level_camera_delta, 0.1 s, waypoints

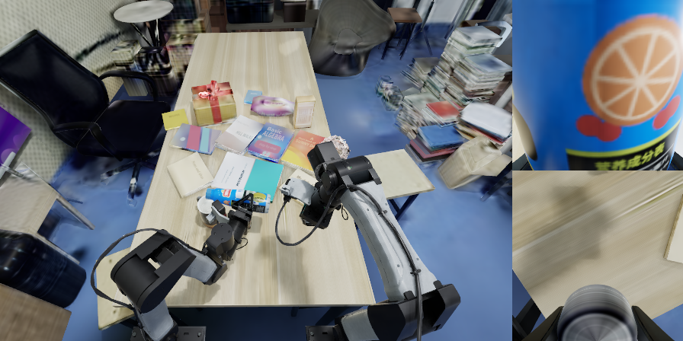R 132 619 344, -18 97 17, 45 -7 89, 41. L -35 719 451, 39 2 92, 9 -100 -2, 62. Camera 877, -1 78 63, 100 2 0

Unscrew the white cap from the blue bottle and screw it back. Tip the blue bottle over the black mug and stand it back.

R500501501499499500459 L497509499499502499460
